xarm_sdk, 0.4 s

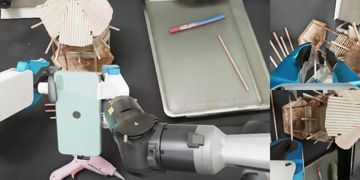R 304 -27 108, 74 5 -67, 67 -10 74, 3. L 327 94 103, 63 -41 -66, 69 -10 72, 3. Camera 5 32 697, 39 -18 -90, -19 -98 11
right.set_servo_cartesian([303.8, -27.4, 108.2, 132.0, -6.4, 88.3])
right.set_gripper_position(21)
left.set_servo_cartesian([327.4, 94.4, 103.2, 132.7, 12.5, 68.4])
left.set_gripper_position(20)

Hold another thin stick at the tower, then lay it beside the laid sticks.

right.set_servo_cartesian([306.5, -28.0, 105.3, 131.9, -6.3, 88.7])
right.set_gripper_position(1)
left.set_servo_cartesian([328.1, 94.0, 104.0, 132.6, 12.7, 69.1])
left.set_gripper_position(0)
